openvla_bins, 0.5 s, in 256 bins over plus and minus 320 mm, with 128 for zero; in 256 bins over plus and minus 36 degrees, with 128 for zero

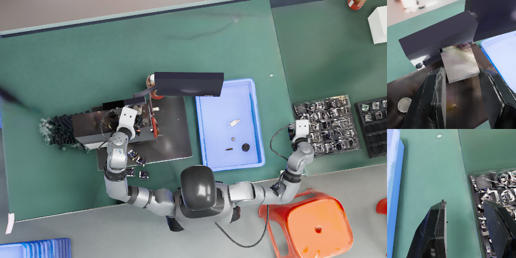R 402 -15 1901, -5 -63 78, 100 -6 1, 35. L -198 -51 1663, 27 -62 73, 95 32 -8, 31. Camera 2013, 0 -19 -98

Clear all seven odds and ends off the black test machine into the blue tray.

128 128 128 128 128 128 115 128 127 120 132 133 143 0
